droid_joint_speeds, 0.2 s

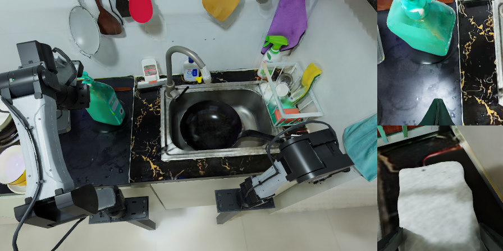R joints -78 96 27 13 -41 -46, 171 -503 185, 73 -27 -63, -34 -94 1, 62. L joints 12 76 98 -84 5 12, 269 273 491, 48 1 -88, -2 -100 -2, 0. Camera -139 -17 1021, 49 -3 -87, -8 -100 -1

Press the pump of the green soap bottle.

[-0.01, -0.07, 0.00, -0.06, -0.02, -0.01, 0.78, 0.00, 0.00, 0.00, 0.00, 0.00, 0.00, 1.00]
